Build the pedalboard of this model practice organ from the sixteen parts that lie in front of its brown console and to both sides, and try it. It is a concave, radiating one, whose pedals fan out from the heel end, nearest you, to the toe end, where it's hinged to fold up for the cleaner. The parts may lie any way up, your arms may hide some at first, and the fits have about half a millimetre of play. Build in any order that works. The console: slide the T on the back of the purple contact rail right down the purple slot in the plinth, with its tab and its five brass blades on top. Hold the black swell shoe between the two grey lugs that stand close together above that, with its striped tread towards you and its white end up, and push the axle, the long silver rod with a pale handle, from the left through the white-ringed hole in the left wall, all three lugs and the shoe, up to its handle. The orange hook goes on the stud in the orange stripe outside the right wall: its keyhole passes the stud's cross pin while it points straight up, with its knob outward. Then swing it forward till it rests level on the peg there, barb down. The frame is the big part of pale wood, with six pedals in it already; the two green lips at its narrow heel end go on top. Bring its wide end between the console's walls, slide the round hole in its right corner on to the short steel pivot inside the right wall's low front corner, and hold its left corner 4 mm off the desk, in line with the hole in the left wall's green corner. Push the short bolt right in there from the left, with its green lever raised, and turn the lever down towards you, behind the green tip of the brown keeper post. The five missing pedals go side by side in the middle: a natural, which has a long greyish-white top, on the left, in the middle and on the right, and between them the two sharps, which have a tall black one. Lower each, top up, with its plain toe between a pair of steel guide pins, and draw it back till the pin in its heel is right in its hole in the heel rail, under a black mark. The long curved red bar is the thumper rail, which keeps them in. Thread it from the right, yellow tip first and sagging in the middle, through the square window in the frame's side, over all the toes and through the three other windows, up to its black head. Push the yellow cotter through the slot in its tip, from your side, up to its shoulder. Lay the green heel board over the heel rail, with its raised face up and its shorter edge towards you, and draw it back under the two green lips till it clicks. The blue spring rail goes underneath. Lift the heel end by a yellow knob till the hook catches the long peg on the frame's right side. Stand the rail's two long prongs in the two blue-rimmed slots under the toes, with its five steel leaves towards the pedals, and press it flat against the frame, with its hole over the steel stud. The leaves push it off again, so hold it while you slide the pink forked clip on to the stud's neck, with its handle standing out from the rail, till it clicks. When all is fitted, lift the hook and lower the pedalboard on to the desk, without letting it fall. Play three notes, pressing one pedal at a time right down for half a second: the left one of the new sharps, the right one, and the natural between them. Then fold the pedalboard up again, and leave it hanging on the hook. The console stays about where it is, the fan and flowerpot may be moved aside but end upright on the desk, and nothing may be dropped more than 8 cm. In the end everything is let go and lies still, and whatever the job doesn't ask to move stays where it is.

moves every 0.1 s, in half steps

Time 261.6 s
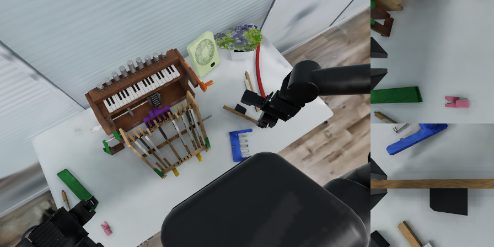C572 R578703318500600501547500588012e630588302 L422674242493594534425517437015e413582151

R505502496
hold
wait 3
R498508499
R498514499
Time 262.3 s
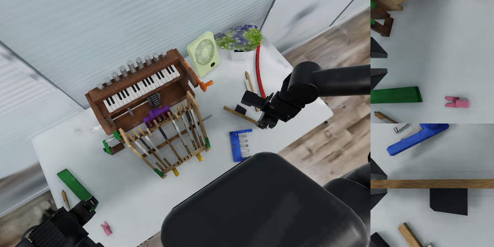C572 R578704317500600500547500588012e630588302 L422674242493594534425517437015e413582151

R501516498498502499490
R503516499
R502516501
R502516501
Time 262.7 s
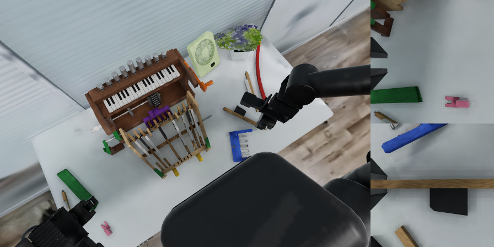C572 R578707317500600500548500588012e628589303 L422674242493594534425517437015e413582151

R500510500
R501504498
hold
hold
hold
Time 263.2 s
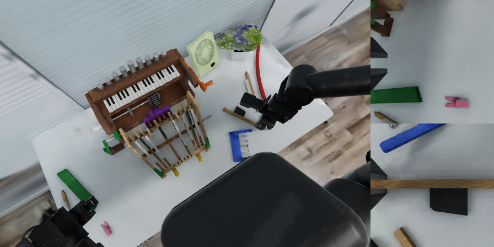C572 R578708317500600500548500588012e628589303 L422674242493594534425517437015e413582151

R502500501501500498518
R502500501501500498518
R500500500500500500514
hold
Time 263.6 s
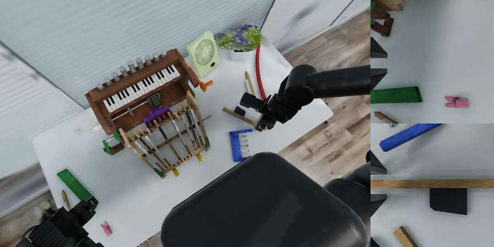C572 R579708317500600500548500588028e628589303 L422674242493594534425517437015e413582151

hold
hold
R500466500500500500492
R500430500500500500492
R493414508502500501495
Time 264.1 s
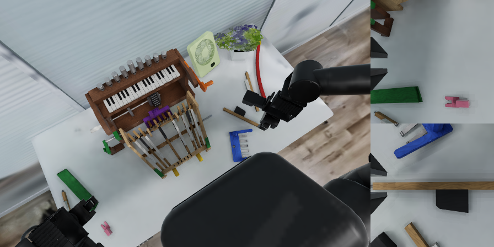C572 R580700316501600499548500588021e631587300 L422674242493594534425517437015e413582151

R492412509
R492456509
R494498510
R499516502
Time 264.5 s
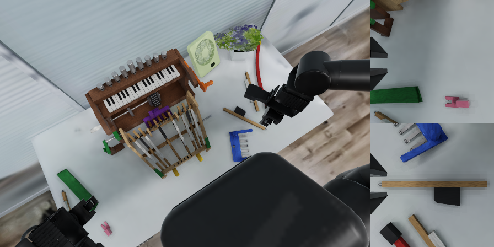C572 R578693317501600500548500588021e633585298 L422674242493594534425517437015e413582151

R501516498
R501516498
R503516499
R503512499
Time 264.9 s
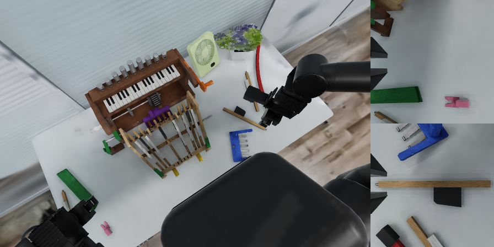C572 R579696317501600500548500588021e632586299 L422674242493594534425517437015e413582151

R500506500
hold
hold
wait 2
R500522500501500503500
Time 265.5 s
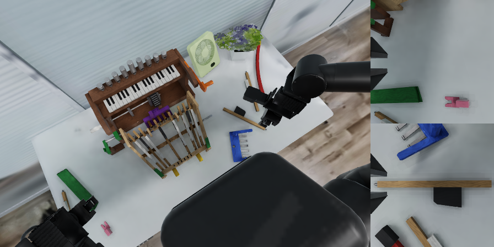C572 R578697318500600500548500588021e632586299 L422674242493594534425517437015e413582151

R501538498
R504530493
R502524497
R500524500
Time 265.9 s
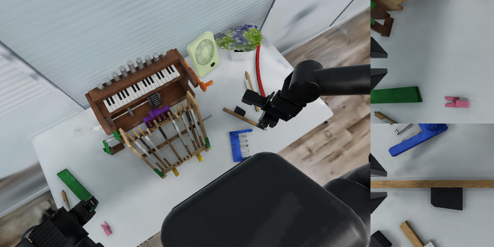C572 R578703317499600501548500588021e630588301 L422674242493594534425517437015e413582151

R502522497
R502514497
R503512499
R500514500
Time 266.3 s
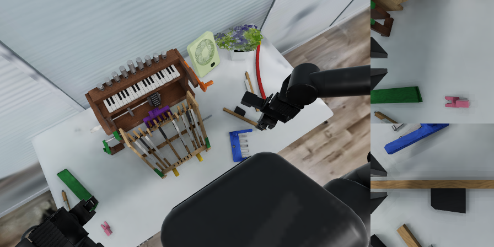C572 R579706317499600500548500588021e629588302 L422674242493594534425517437015e413582151

R500516500
R500516500
R503514499
R501506498
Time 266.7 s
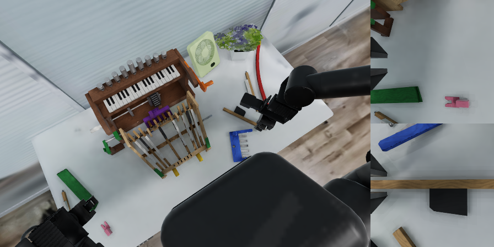C572 R579709317500600500548500588021e628590303 L422674242493594534425517437015e413582151

hold
hold
hold
R500500500500500500479
R500500500500500500479
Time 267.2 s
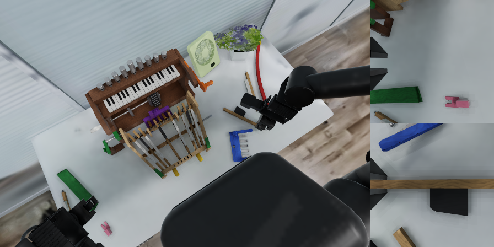C572 R579709317500600500548500588012e628589303 L422674242493594534425517437015e413582151

R500500500500500500489
R500500500500500500489
R500500500500500500489
hold
R500474500
R500450500
R475448520
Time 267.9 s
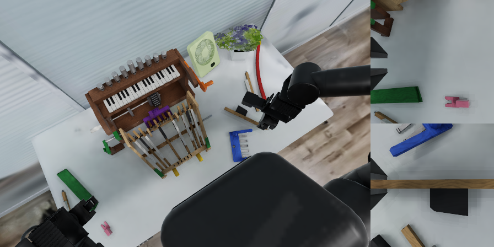C572 R579703317500600499548501588012e629588302 L422674242493594534425517437015e413582151

R453456533
R441474543
R441490543
R465496526
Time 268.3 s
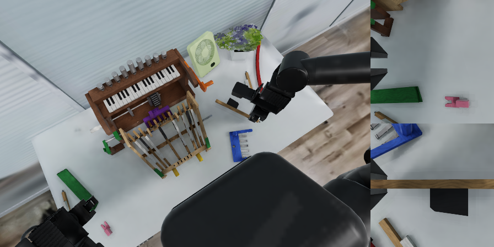C572 R568699323499600500548500588012e623588308 L422674242493594534425517437015e413582151

R471502523
R468506523
R466506524
R479502516
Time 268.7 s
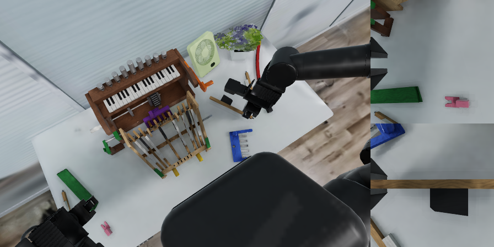C572 R562700327500600500548500588012e618589312 L422674242493594534425517437015e413582151

R485506510
R485512510
R485512510
R489510507e492512502
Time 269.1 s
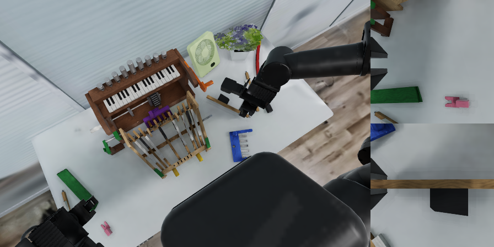C572 R560702329500600500548500588012e614590314 L422674242493594534425517437015e413582151

R490510506e495512501
R493510505
R492510507
R491506508
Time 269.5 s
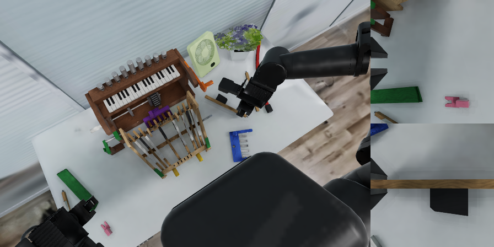C572 R558704330500600500548500588012e613592315 L422674242493594534425517437015e413582151

R495502504
hold
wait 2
R499508502
R499514502
